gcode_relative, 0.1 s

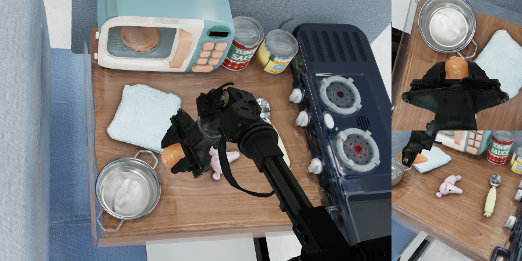R 263 107 76, -9 30 -95, 94 35 3, 33. Camera -19 246 740, 43 -23 -87, -5 -97 23

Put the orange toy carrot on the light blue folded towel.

G91 G1 X26.8 Y8.8 Z0.3 A0.1 B0.0 C2.8 S0.0
